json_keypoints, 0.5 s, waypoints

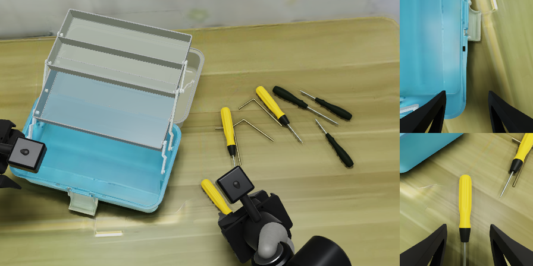R 383 -56 54, 54 34 -77, 55 -83 2, 44. L 448 294 106, -10 -32 -94, -96 29 1, 45. Camera 183 11 879, 38 -2 -92, -4 -100 0
{"right": {"points": [318.3, -96.4, 147.1, 365.1, -28.8, 53.9, 400.5, -82.5, 55.0]}, "left": {"points": [460.6, 332.4, 219.4, 417.2, 303.4, 106.6, 479.1, 284.9, 106.1]}}

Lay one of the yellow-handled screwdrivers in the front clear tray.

{"right": {"points": [320.1, -96.3, 140.8, 366.4, -28.1, 47.7, 402.1, -82.9, 48.3]}, "left": {"points": [460.7, 332.4, 219.4, 416.6, 303.5, 106.6, 479.6, 284.8, 106.0]}}
